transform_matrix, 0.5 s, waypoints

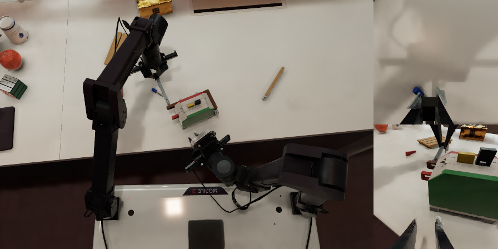R 208 29 58, 76 57 -32, 60 -80 1, 19. L 443 157 57, 0 0 -100, 38 -92 -1, 16. Camera -36 55 902, 33 0 -95, -3 -100 -1
right matrix: 0.250 0.600 0.760 0.208 0.197 -0.800 0.566 0.029 0.948 0.008 -0.318 0.058; gripper: 0.019
left matrix: 0.923 0.384 -0.002 0.443 0.384 -0.923 0.005 0.157 0.000 -0.005 -1.000 0.057; gripper: 0.016

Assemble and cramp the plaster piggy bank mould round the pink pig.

right matrix: 0.252 0.599 0.760 0.208 0.197 -0.801 0.565 0.029 0.947 0.008 -0.320 0.058; gripper: 0.020
left matrix: 0.924 0.382 0.011 0.432 0.382 -0.924 0.001 0.151 0.010 0.003 -1.000 0.059; gripper: 0.000
